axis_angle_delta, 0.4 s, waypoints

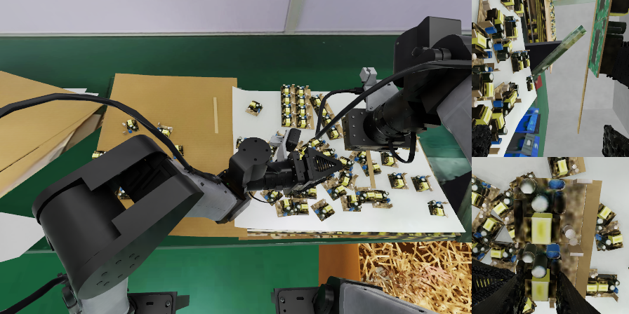R 290 -269 136, 29 -6 -96, -9 -100 3, 23. L 252 -223 83, 8 -100 -6, -11 -6 99, 77. Camera 45 -18 523, 49 -2 -87, -3 -100 1

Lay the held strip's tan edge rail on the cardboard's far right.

right position: 0.0 0.4 -0.1; rotation: 0.96 -0.04 0.29 1.7; gripper: 0.0
left position: -1.9 -3.0 2.2; rotation: -0.40 -0.28 0.87 11.6; gripper: 7.8
